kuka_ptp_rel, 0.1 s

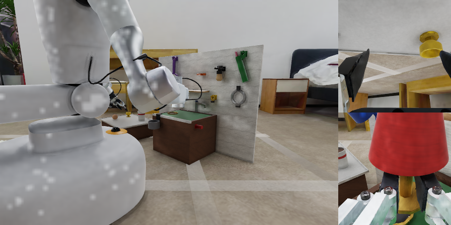R joints -49 62 -10 94 25 -3 -14, 514 63 326, 62 77 -17, 78 -63 0, 15. L joints -3 -5 83 -82 82 1 1, 434 600 194, 64 8 -76, -13 99 0, 79. Camera -212 -768 448, 62 76 -18, 77 -63 0

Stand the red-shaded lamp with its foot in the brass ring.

R: PTP_REL {A1 0.00, A2 0.20, A3 -0.14, A4 -0.32, A5 -0.07, A6 0.16, A7 0.03}
R: GRIP(0.0)
